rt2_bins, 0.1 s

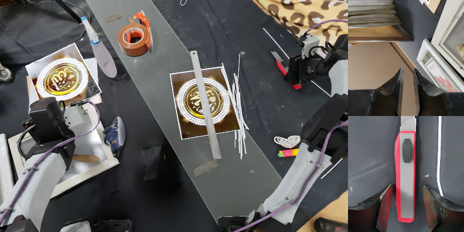R 526 -468 18, 58 24 -78, 37 -93 -1, 49. L 308 425 136, 52 68 -53, -55 -21 -81, 15. Camera 77 2 762, 37 -1 -93, -3 -100 0

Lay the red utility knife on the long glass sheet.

0 128 128 128 128 128 128 111 127 129 129 127 129 130 207
